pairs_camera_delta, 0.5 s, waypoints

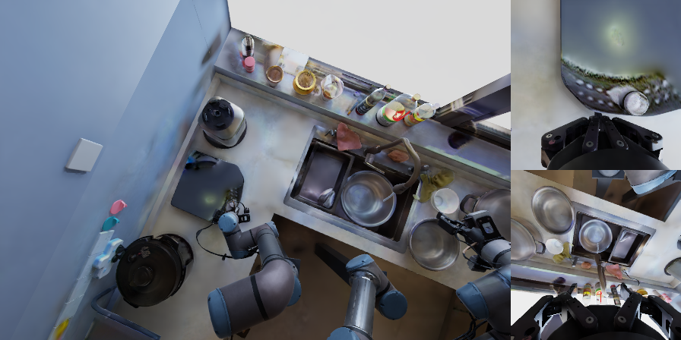R 667 155 826, 5 -37 93, -99 -14 0, 87. L -114 256 1310, 1 12 99, 41 -91 11, 0. Camera 1358, -1 -12 -99

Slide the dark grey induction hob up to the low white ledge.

R: grip=+1 | L: position x=-16 y=+2 z=-5 rotation rx=-0.1 ry=+0.0 rz=+1.2 grip=+1
